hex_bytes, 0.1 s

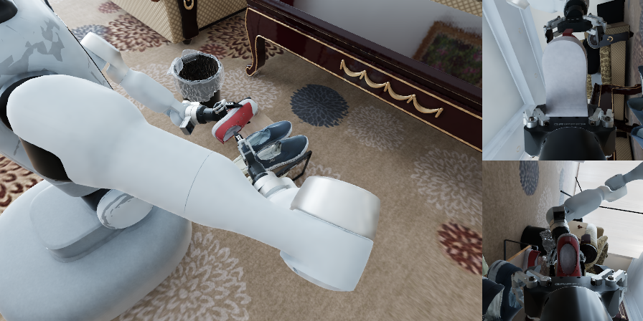R -3 654 533, -40 14 91, -24 -97 5, 100. L 20 643 649, 86 -38 -35, 37 93 -10, 77. Camera 1003, 1 82 58, 100 -1 0

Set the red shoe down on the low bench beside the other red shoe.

81881A8027EA7FA7F4013800800800800800800A49
